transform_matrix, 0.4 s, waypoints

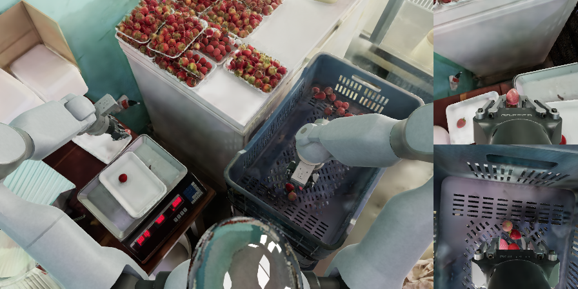R 349 -212 203, -1 0 -100, 53 85 0, 43. L 545 356 205, 31 -19 -93, -77 -62 -13, 26. Camera -30 22 1277, 44 2 -90, 0 -100 -2
right matrix: -0.845 0.535 -0.007 0.349 0.535 0.845 0.002 -0.212 0.007 -0.002 -1.000 0.203; gripper: 0.043
left matrix: 0.553 -0.774 0.309 0.545 -0.763 -0.619 -0.185 0.356 0.335 -0.133 -0.933 0.205; gripper: 0.026

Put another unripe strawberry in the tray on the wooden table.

right gripper: 0.044
left matrix: 0.553 -0.762 0.338 0.593 -0.770 -0.622 -0.141 0.483 0.318 -0.182 -0.930 0.137; gripper: 0.024
